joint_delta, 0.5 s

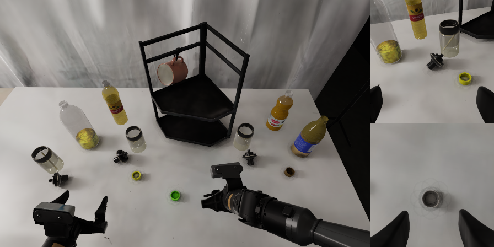R joints 57 83 -41 -30 34 66, 223 -91 91, 42 11 -90, 20 -98 -3, 51. L joints -1 4 -1 -4 23 11, 175 292 159, 93 0 -38, -6 -99 -14, 100. Camera 2 1 717, 62 5 -79, 5 -100 -3

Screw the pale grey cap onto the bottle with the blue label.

R501548500461470545499
